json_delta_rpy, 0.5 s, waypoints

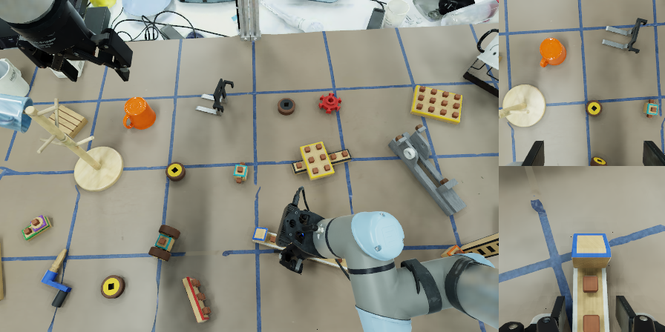R 332 -61 21, 15 47 -87, 95 -32 0, 50. L 549 248 381, 15 -2 -99, -6 -100 1, 88. Camera 177 -20 802, 42 4 -91, -2 -100 -5

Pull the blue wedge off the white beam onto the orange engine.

{"right": {"position": {"x": -0.1, "y": 0.7, "z": -2.1}, "rotation": {"roll": -0.1, "pitch": 0.1, "yaw": 0.0}, "grip": 0.52}}
